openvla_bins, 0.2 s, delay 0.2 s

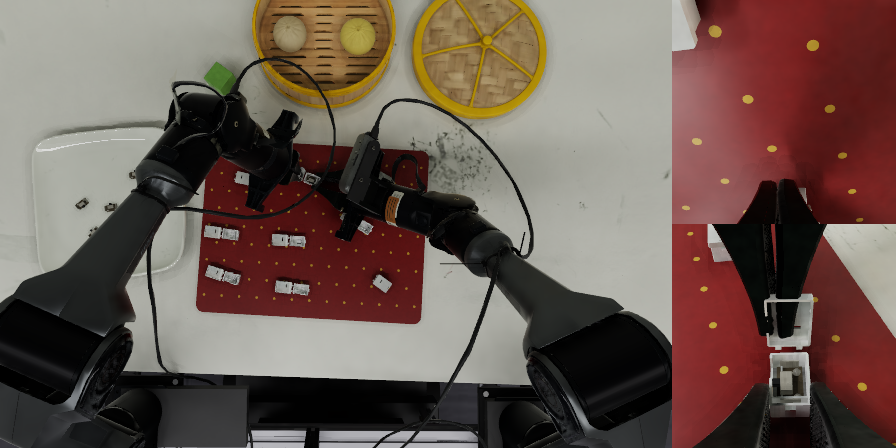R -21 -64 682, -80 -28 53, 36 -93 5, 15. L -67 -77 667, 31 16 94, 36 -93 3, 0. Camera 696, 1 -5 -100

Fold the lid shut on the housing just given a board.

128 128 128 128 128 128 15 135 129 130 136 115 129 0
